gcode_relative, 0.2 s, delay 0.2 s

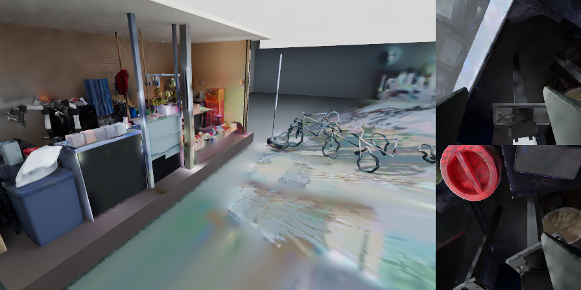R 246 -330 500, 30 -11 -95, -67 -73 -13, 87. L 268 255 574, 45 1 -89, -1 -100 -2, 87. Camera 2800 2283 1245, -94 -4 -35, -4 100 0

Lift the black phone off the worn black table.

T1 G91 G1 X-5.4 Y-15.4 Z-21.2 A3.0 B2.3 C-10.7 S87.0
